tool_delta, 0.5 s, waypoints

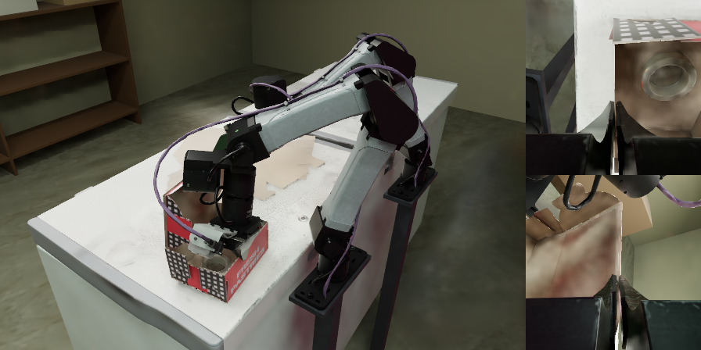R -103 427 770, -53 8 -85, -42 -89 17, 2. L -45 574 642, -10 97 -23, -89 1 45, 2. Camera 651, 0 52 86, 100 0 0

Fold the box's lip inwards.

R503505501493498468498 L500500500500500500498
